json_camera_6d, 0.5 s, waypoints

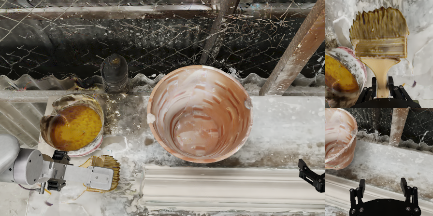R 324 109 668, -20 -49 85, 96 -25 9, 71. L -230 153 788, 8 23 97, -12 97 -22, 23. Camera 856, 0 -40 -92
{"right": {"position": [0.324, 0.109, 0.668], "rotation": [-0.168, -0.837, -0.522, 0.964, -0.249, 0.089], "gripper": 0.071}, "left": {"position": [-0.230, 0.153, 0.788], "rotation": [0.990, 0.095, -0.106, -0.116, 0.969, -0.220], "gripper": 0.023}}

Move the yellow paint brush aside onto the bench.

{"right": {"position": [0.324, 0.109, 0.668], "rotation": [-0.168, -0.837, -0.522, 0.964, -0.249, 0.089], "gripper": 0.071}, "left": {"position": [-0.231, 0.185, 0.808], "rotation": [0.992, 0.084, -0.096, -0.105, 0.964, -0.243], "gripper": 0.000}}
